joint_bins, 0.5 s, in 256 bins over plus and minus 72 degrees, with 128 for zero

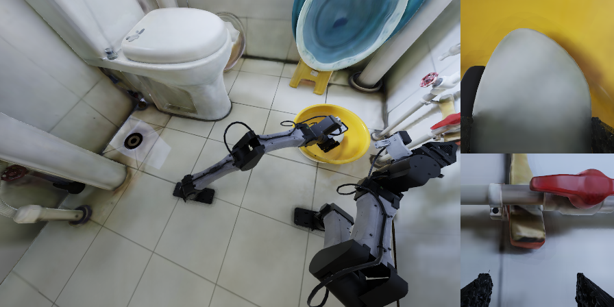R joints -32 46 21 29 20 -92, 237 -501 282, 61 -79 6, -3 5 100, 60. L joints -58 159 143 -24 -2 -2, 384 -311 57, 43 -64 -64, -82 -57 1, 81. Camera -82 5 734, 40 19 -90, 22 -97 -10

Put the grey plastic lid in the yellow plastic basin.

125 141 137 127 125 127 164 128 131 130 127 127 128 182
